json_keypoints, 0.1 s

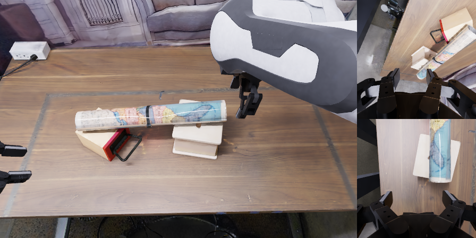R 476 -148 301, 1 10 -100, 100 -1 1, 85. L 300 295 353, 30 -64 -71, 91 42 0, 45. Camera 88 8 792, 57 -2 -82, -3 -100 0
{"right": {"points": [474.6, -160.2, 420.2, 423.2, -148.1, 300.4, 527.8, -148.7, 301.1]}, "left": {"points": [264.5, 372.2, 438.4, 329.9, 309.1, 353.5, 270.9, 281.7, 353.4]}}

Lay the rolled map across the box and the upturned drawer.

{"right": {"points": [471.4, -161.9, 421.9, 419.1, -149.3, 302.5, 523.9, -149.5, 302.6]}, "left": {"points": [264.7, 372.1, 438.5, 330.1, 309.0, 353.7, 271.2, 281.6, 353.5]}}
